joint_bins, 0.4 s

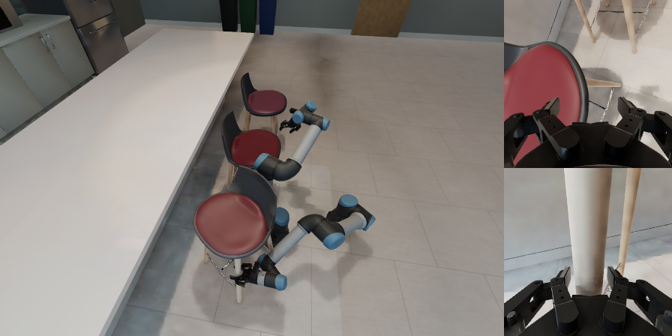R joints -69 -24 55 -189 -140 27, -268 622 326, 51 83 -25, 82 -55 -15, 55. L joints -230 -87 66 -63 -59 -47, 502 68 674, 34 40 -85, 1 -90 -43, 85. Camera -834 661 1746, 68 -17 -71, -25 -97 0

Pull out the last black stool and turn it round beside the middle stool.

128 128 128 128 128 127 44 128 128 128 128 128 128 254
